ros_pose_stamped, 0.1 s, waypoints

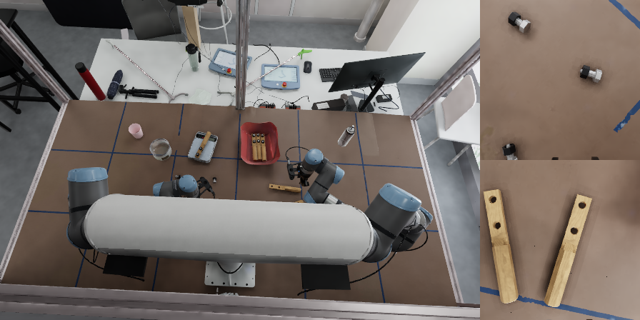R 421 -366 140, 0 0 -100, 98 19 0, 35. L 265 208 128, 0 0 -100, -75 -66 0, 34. Camera -155 -25 1609, 42 0 -91, 4 -100 2
right_pose: {position: {x: 0.4209, y: -0.3656, z: 0.1402}, orientation: {x: 0.635, y: 0.773, z: -0.002, w: 0.001}}
right_gripper: {position: 0.0349}
left_pose: {position: {x: 0.2652, y: 0.2076, z: 0.1284}, orientation: {x: 0.912, y: -0.410, z: 0.002, w: 0.002}}
left_gripper: {position: 0.0343}

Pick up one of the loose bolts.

right_pose: {position: {x: 0.4370, y: -0.2927, z: 0.1394}, orientation: {x: 0.385, y: 0.923, z: -0.001, w: 0.001}}
right_gripper: {position: 0.0343}
left_pose: {position: {x: 0.2593, y: 0.1428, z: 0.1244}, orientation: {x: 0.991, y: -0.132, z: 0.002, w: 0.002}}
left_gripper: {position: 0.0339}
